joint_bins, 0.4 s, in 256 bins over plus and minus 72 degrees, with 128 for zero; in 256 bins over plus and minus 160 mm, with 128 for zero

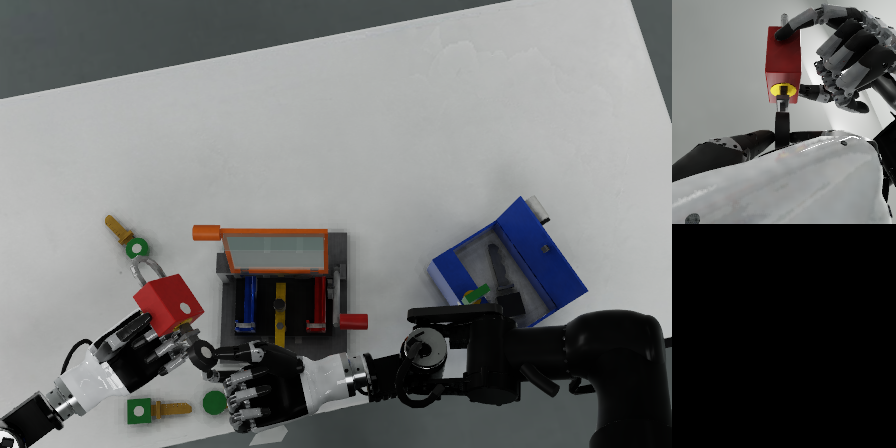R joints 51 -11 -3 84 73 23 -20, 298 135 300, 50 62 61, -28 78 -56, 11, tips -19 120 199, -21 159 219, -32 110 174, -53 115 167, -72 125 156. L joints -61 50 27 -78 -52 -59 3, 368 175 307, 36 -60 72, 44 -56 -70, 60, tips 29 102 189, 31 195 198, 39 126 148, 60 131 142, 81 134 135. Camera 170 16 1276, 25 -6 -97, -24 -97 0

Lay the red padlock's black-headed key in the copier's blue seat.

123 121 123 142 119 131 139 0 128 128 128 128 128 128 128 128 128 128 128 128 128 128 128 128 128 128 128 128 128 128 43 128 128 128 128 128 128 128 128 128 128 128 128 128 128 128
